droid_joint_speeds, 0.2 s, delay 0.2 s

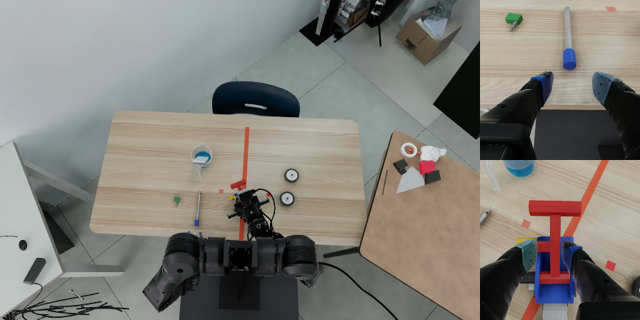R joints -9 20 -47 107 5 -27 -34, 242 -2 139, 73 30 -61, 39 -92 2, 24. L joints 33 -26 36 58 -40 11 -57, 103 195 35, 93 -5 -38, -5 -100 0, 39. Camera -41 -6 1324, 35 1 -94, 2 -100 -1

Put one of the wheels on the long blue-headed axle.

[0.00, 0.00, 0.00, 0.00, 0.00, 0.00, 0.00, 0.74, 0.02, -0.02, -0.01, 0.05, -0.01, 0.00, 0.03, 0.57]
